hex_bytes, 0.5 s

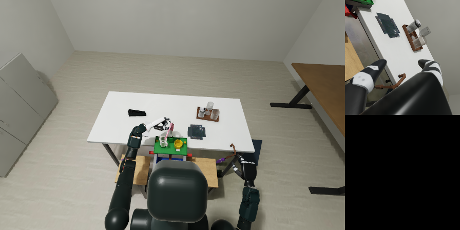R 421 929 394, -31 38 87, 48 -73 49, 49, tips 10 63 189, 26 128 188, 7 87 132, -14 98 127, -34 112 121. L 15 871 601, 96 2 -27, 27 -2 96, 23, tips 11 102 182, 1 133 195, 15 94 146, 37 102 140, 57 114 132. Camera 1134, 2 78 62, 100 -2 0

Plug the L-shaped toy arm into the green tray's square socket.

8008008008008008007248008008008008008008008008008008008008008008008658337D451185185BF60800800800800800800800800800800800800800800800
